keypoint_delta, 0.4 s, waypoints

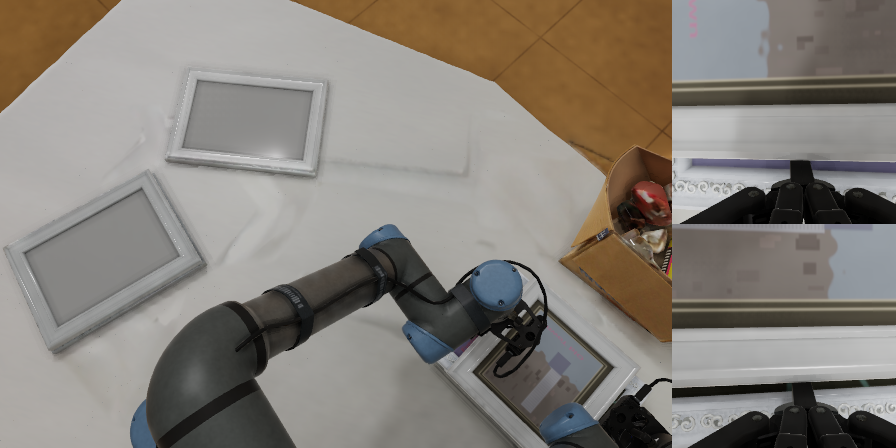R 508 1058 -54, -2 98 22, 71 -14 69, 0. L 306 1060 150, 22 97 -3, -71 14 -68, 1. Camera 1148, 0 95 31, 100 0 0

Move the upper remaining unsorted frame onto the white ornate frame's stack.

R503478496 L493478507502500503496501497
